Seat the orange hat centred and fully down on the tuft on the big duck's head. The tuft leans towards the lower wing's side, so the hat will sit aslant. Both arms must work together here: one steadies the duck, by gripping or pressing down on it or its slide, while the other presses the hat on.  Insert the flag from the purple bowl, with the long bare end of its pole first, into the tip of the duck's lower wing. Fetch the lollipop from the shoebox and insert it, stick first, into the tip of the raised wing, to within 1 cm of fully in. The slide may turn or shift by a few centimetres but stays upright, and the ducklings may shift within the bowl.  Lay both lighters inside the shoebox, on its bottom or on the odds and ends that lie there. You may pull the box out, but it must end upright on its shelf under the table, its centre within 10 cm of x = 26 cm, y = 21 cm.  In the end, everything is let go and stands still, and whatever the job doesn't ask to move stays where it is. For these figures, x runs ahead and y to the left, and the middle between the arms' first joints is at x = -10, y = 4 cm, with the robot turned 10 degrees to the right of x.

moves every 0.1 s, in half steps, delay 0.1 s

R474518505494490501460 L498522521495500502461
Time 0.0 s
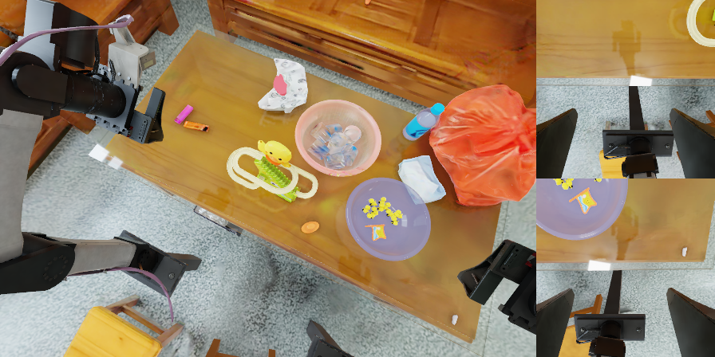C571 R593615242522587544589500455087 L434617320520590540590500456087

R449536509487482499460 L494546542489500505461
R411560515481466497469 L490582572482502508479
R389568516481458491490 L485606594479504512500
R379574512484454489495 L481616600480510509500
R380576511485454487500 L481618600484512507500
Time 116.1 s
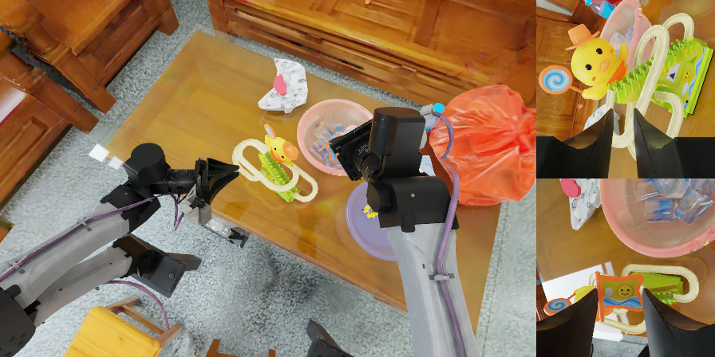C571 R539628314505568573557558442041 L482643303598518506490579439018

R496422500520496500500 L540438506401472493500
R497432497518496501500 L542436510404468494500
R496446495513498501500 L541434513405464494500
R498464496509498500500 L541432515406462491500
R499484498 L541432515408460490500
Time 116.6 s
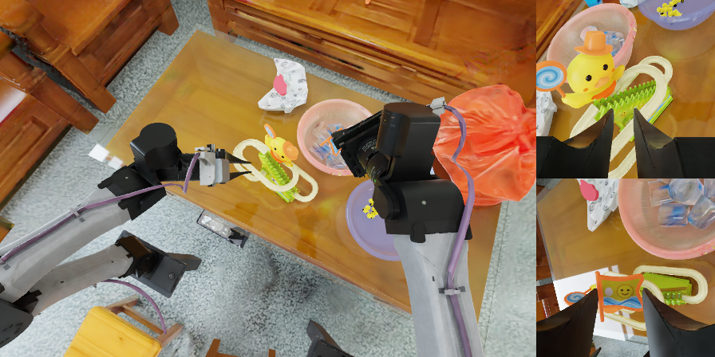C571 R538619314503563578558562447041 L491634303597523511504526404018

L544432516408460486500
R501506502 L548430516409460483500
R501506502 L550428515408464479500
R501506502 L555426515407466478500
R501506502 L558428514410474474500
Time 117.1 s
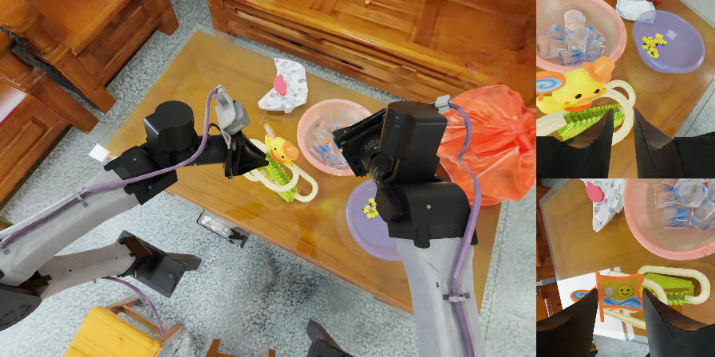C571 R538617313503561579558563449041 L500625306594527519528467410018

R501506502 L564428511415480470500
R501506502 L570446511436486474500
R501506502 L579458511458492479500
R501506502 L570468511478496486500
R501506502 L560474513492496491500
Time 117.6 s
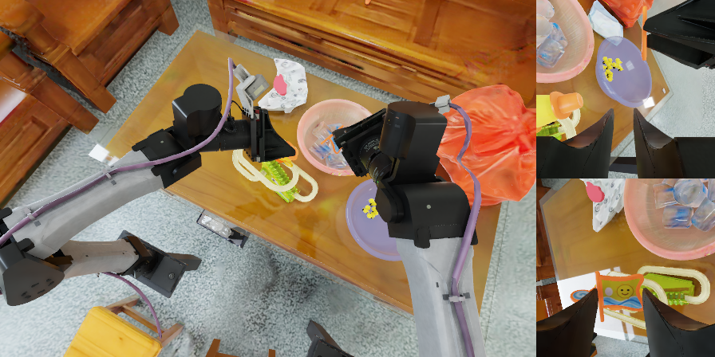C571 R538617313503561579558563449041 L514620309595524518530427439018

R501506502 L535470511500496491500
R501506502 L519466509505498491500
R501506502 L508464508508498492500
R501506502 L508464508509500492500
R501504502 L505466507510500493500
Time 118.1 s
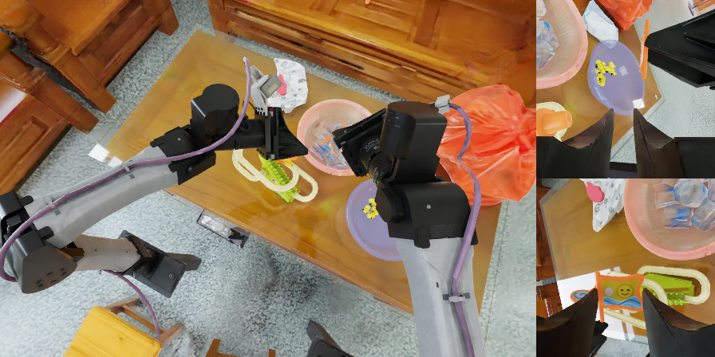C571 R538617313503561579558563449041 L519621310595524519531423444018

R501504502 L507468506510500493500
R501504502 L504474505508502494500
R501504502 L503486501505502498500
R501504502 L500496500
R501504502
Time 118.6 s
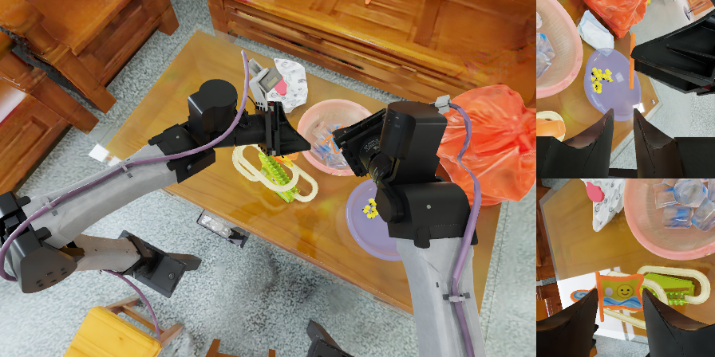C571 R538617313503561579558563449041 L520617310596521520529424441018

R501504502
R501504502
hold
hold
hold
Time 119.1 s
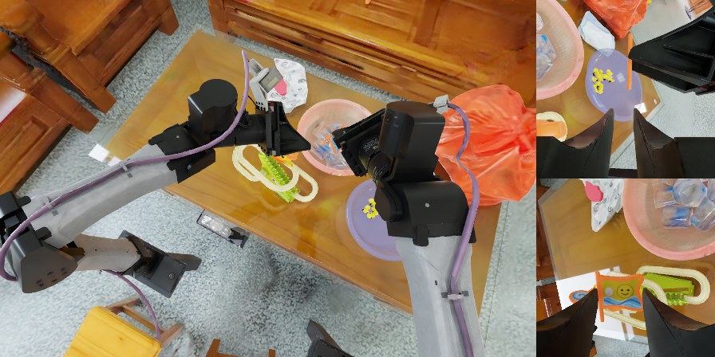C571 R538618314503562579558563448041 L520617311596521520529425440018

hold
L511498500502502499500
L524498500
L530500500504502498500
L532502499
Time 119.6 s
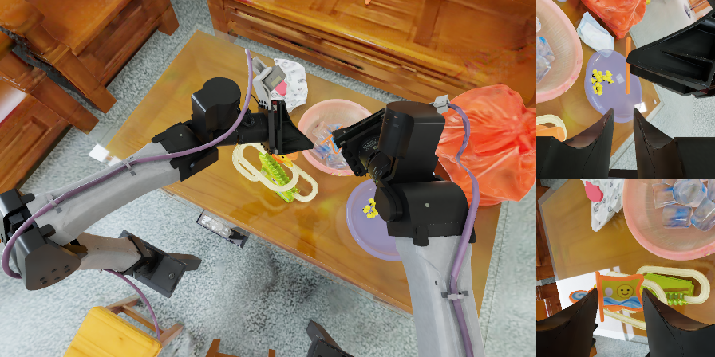C571 R538618314503562579558563448041 L522617311596521519528425440018

L529500502
L527500506
L526500508
L526500510
L524502509
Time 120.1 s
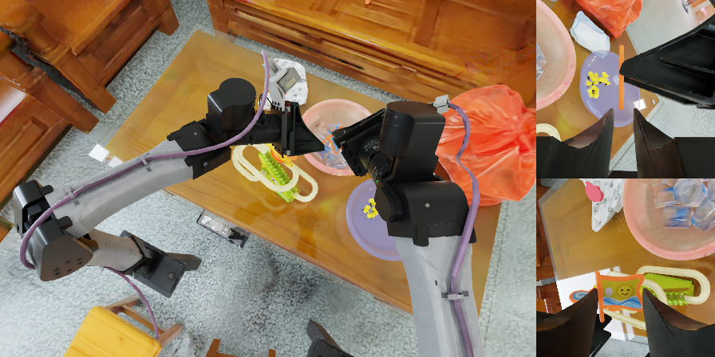C571 R538618314503562579558563448041 L528617310597520516526426438018

L521502508
L511500506
L507498506
L504496505
L504496505
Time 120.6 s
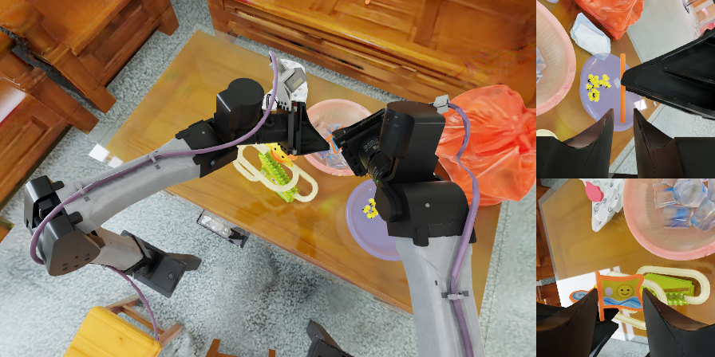C571 R538618314503562579558563448041 L530618311597520516526426438018

L504496505
L503498503
L503498503499498498482
L501500502499498498482
L500500500498500501495
hold
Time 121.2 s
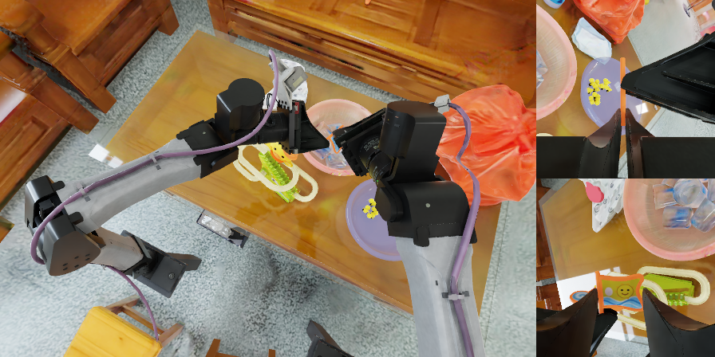C571 R539618314503562579558563448041 L531618312596519518527426438003

hold
hold
hold
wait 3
R499502498500500500514
R499502498500500500514
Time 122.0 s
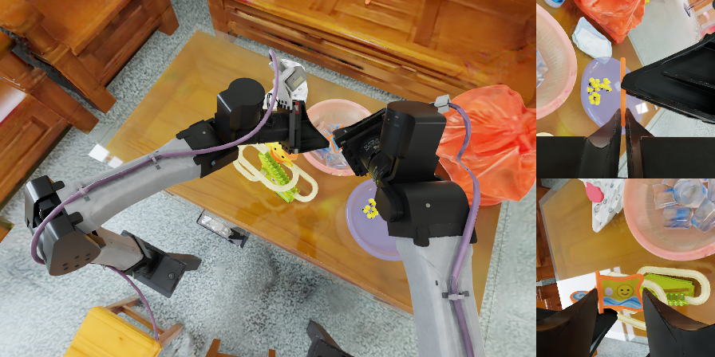C571 R539618314503562579558563448043 L531618312596520518527426438003

R499502498500500500510
hold
L500504500
hold
R498490481
R499476463
R497456438501490497500
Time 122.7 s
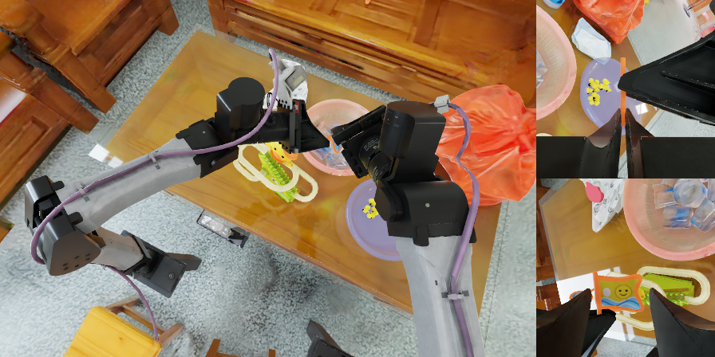C571 R539618313503562578558562448054 L531617312596520518527426438003

R496432421504480494500
R494428413511456484500 L486502493514508498498
R494434417516436478500 L474500485528520499498
R496452421520422471500 L452494465550534495498
R494464426523414468500 L432482449568544490498
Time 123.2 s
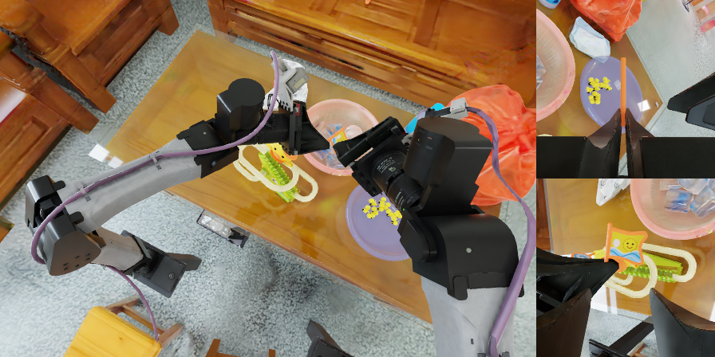C571 R537609300490560580571560463054 L530618310597519514523429433003

R486470429531410467500 L419464440581548482498
R484468433537410466500 L416456432590552476498
R482466438545412467500 L415466430591552473498
R481466443550414469500 L415476430590550471498
R480474450555414471500 L418484433585548474498
